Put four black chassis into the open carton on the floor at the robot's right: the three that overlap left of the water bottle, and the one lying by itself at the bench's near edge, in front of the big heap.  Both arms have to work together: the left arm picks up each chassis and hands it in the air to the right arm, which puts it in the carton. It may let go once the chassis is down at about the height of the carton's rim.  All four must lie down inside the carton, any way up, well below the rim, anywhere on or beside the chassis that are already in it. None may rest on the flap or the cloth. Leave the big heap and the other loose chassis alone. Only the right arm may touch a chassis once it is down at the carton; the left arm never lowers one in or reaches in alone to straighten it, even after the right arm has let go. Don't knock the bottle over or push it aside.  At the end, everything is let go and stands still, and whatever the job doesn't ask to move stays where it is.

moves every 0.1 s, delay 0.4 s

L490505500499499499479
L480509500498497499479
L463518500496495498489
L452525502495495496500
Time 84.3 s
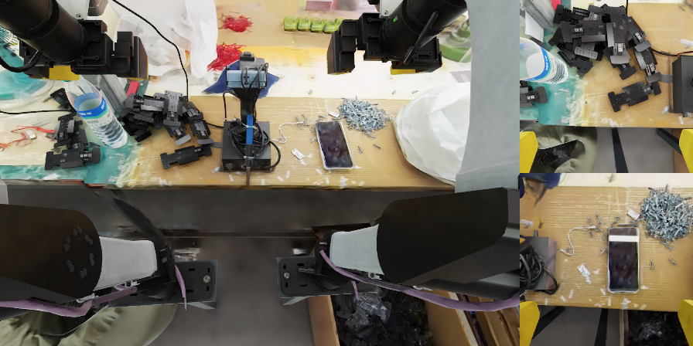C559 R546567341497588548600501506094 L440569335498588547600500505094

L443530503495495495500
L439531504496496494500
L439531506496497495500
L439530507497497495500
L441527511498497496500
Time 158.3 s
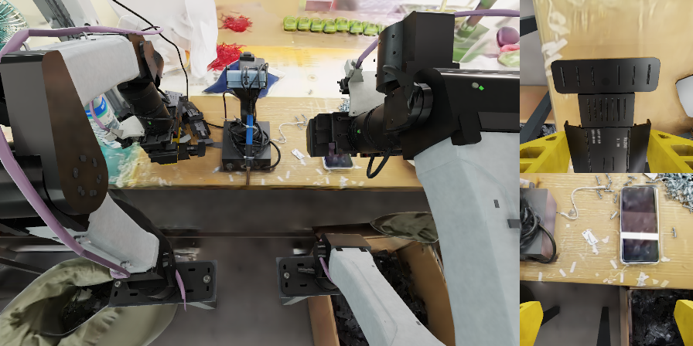C559 R537588319495583556599498512089 L453621335510599500495501600048

R428494504522462518500 L510476487495522486490
R426492508523462522500 L509483487496513490490
R421492514524463526500 L508488488498506493490
R416490517524463529500 L507489492499503494490
R416490522521469527500 L506490496500501495490
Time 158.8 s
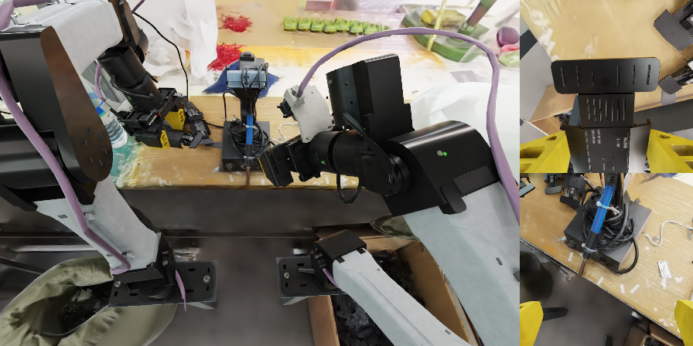C559 R513592316459571557582500558089 L455610336525596489535502594048

R418485524520476524500 L505490497500500495490
R431475524519485521500 L504491498501499497490
R444470522517492518500 L502494499
R459466519515497517500 L501496499
R468470517511499514500 L500496500
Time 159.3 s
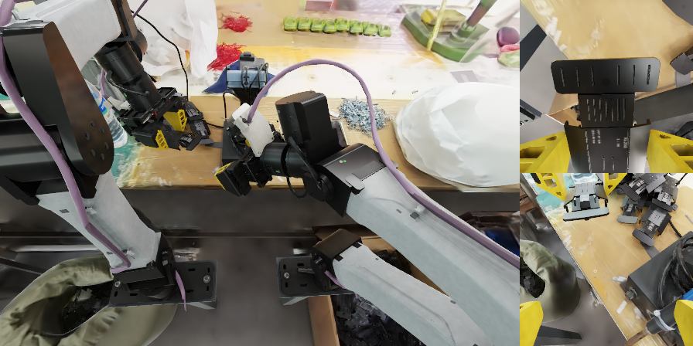C559 R486605321427555540552506585089 L456608334529594483543503590048

R479470514509500511500 L500497500
R486469510508500510500 L500497500
R490467508508500510500 L500497501
R492470505507500509500 L499498501
R493472504506499508500
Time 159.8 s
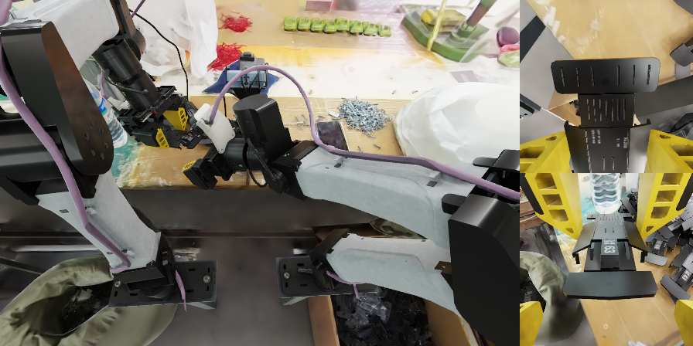C559 R469609327419546536542504591089 L457607333531593483543502590048

R493474503505499507500
R494476503504499507500
R496482501503499505500
R498490499502499503500
R499496497
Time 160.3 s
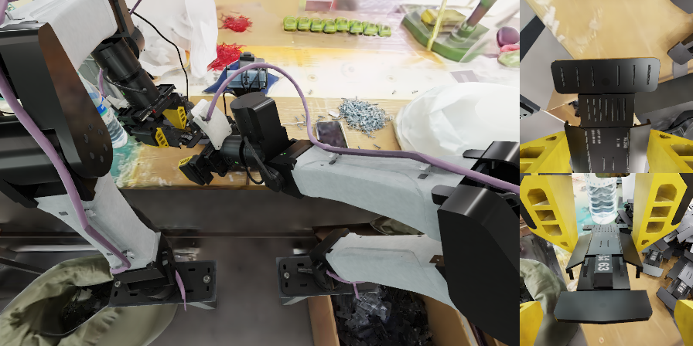C559 R468606329418542538543502590089 L457606333531594484543501590048

R499500498
R499501498
hold
hold
hold
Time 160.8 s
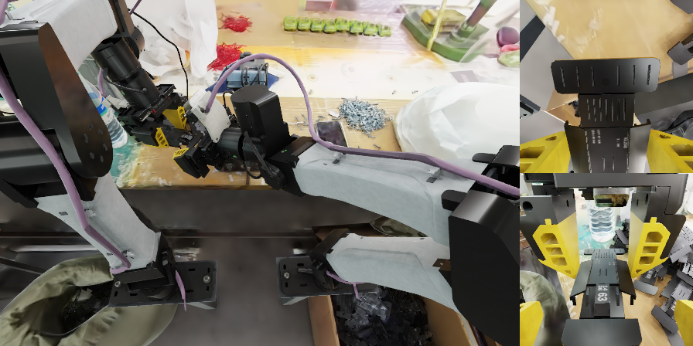C559 R467601330416536540543500590089 L457606333531594484543501590048

hold
hold
hold
hold
hold
